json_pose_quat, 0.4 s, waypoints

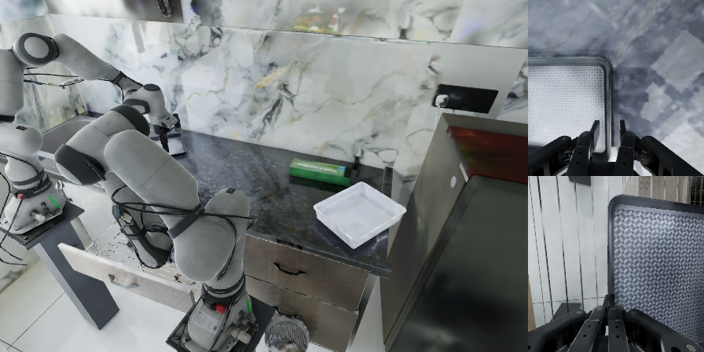R 112 -83 -114, 19 4 -98, 97 11 20, 3. L 550 299 67, 9 10 -99, -67 -73 -14, 32. Camera -370 -802 896, 70 39 -60, 48 -87 -1
{"right": {"position": [0.112, -0.083, -0.114], "rotation": [0.060, 0.661, 0.744, 0.079], "gripper": 0.003}, "left": {"position": [0.550, 0.299, 0.067], "rotation": [0.065, -0.930, 0.360, -0.024], "gripper": 0.032}}

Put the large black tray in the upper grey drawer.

{"right": {"position": [0.118, -0.089, -0.144], "rotation": [0.076, 0.656, 0.745, 0.090], "gripper": 0.000}, "left": {"position": [0.551, 0.299, 0.066], "rotation": [0.063, -0.931, 0.360, -0.024]}}
